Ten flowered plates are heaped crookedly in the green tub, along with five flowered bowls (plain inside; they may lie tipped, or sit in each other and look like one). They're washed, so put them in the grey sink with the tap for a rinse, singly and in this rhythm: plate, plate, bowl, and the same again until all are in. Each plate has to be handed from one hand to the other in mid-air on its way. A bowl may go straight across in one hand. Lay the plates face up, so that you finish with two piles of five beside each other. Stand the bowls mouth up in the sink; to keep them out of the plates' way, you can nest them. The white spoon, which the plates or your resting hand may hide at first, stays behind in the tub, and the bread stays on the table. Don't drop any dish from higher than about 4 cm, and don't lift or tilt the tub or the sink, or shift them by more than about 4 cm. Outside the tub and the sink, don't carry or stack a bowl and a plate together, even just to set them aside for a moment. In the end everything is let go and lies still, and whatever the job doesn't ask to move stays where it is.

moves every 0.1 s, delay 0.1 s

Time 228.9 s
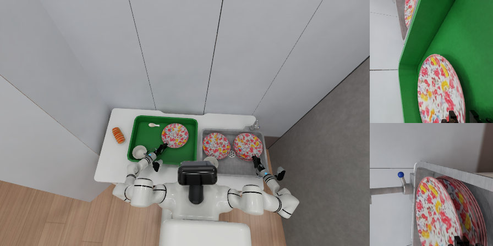C563 R622844356478544587505590456002e623760265 L468851380556545570475589463024e424777284

R498504501498498499514 L507504508
R498498500496496499512 L508504508501500500500
R499495500487488496517 L506504506501500500488
R499497500479481492510 L504505504500500500488
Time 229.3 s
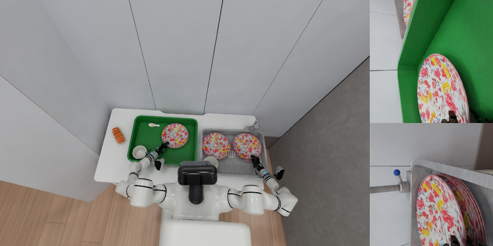C563 R620846355471552580508585448015e625756271 L470853383556545570474590463020e427778287

R504492503480478488507 L502503502500500500480
R504494502480477487500 L501501500500500500486
R504493499487483490500 L500501499500500500495
R505490499494489493500
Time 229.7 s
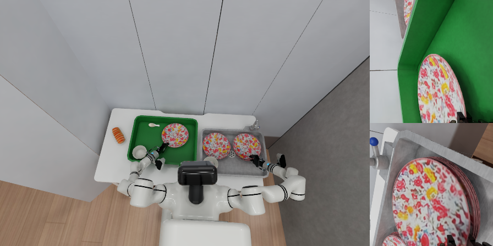C563 R620844355461575554536566434022e632740283 L471853383556544570475590464002e427778287

R505490485496496497500 L500490499
R505484481 L500479498
R501469484500500499500 L508466495500504501499
R494455491502499500500e507459479 L516461491500507501499e465477493
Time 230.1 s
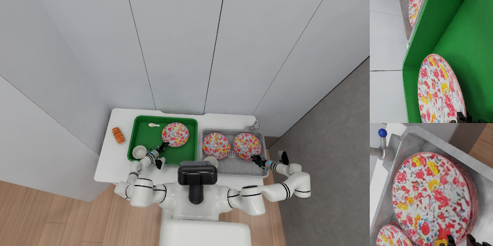C563 R620836350460577550540563434022e634731283 L472846382557545569475589462002e422775285

R471459498507496503505e504472477 L534464486502512501499
R454474495509493505505 L545473482502516500499
R440481494510492508500 L552475481502518499499
R441481497511493508500 L553475483502518499499e490483532
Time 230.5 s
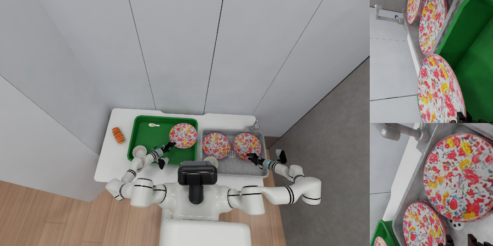C563 R602821350450566556541575448026e636724275 L490833376570543557469590470002e414768289

R439483497510494508500 L553475483502518500499e493482538
R438482498510493508500 L552475483501518499499
R441484499510493508500 L550475484502517499499
R446487500509494508500 L548477484502516499499
